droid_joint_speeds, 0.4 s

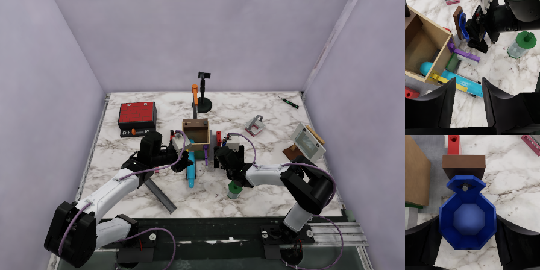R joints 46 96 40 16 37 25, 329 -91 47, 85 2 -53, 3 -100 2, 75. L joints -27 67 38 1 34 16, 265 78 165, 40 -83 -39, -90 -43 0, 41. Camera -158 45 954, 56 -2 -83, -2 -100 2

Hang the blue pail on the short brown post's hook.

[0.00, 0.00, 0.01, 0.01, 0.00, 0.00, 0.00, 0.07, -0.07, -0.04, -0.15, 0.08, 0.10, 0.52]
